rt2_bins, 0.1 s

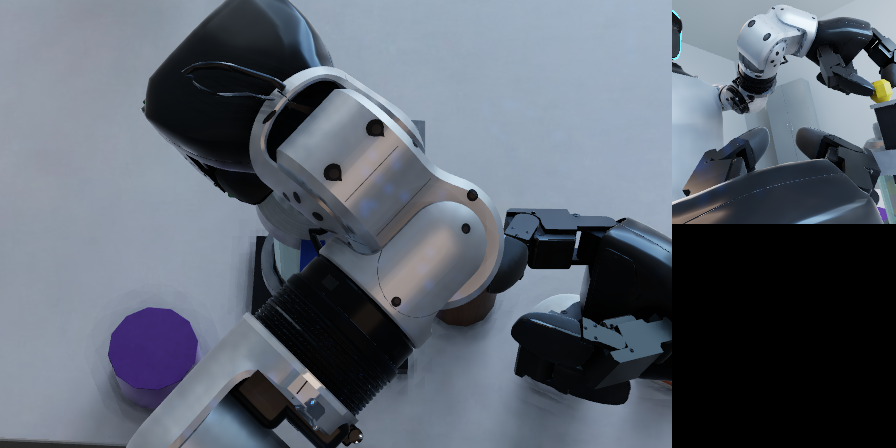R 297 -87 208, -32 85 42, 88 43 -21, 23, tips -14 60 126, -14 92 123, -50 35 57. L 389 19 246, 27 -27 -92, 81 59 7, 24, tips 5 64 125, 7 95 131, 44 38 56. Camera 4 -1 863, 46 1 -89, 2 -100 0

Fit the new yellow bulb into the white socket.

0 128 128 128 128 128 128 176 128 128 128 128 128 128 128 128 128 126 128 127 122 127 126 255 128 128 128 128 128 128 128 128 128
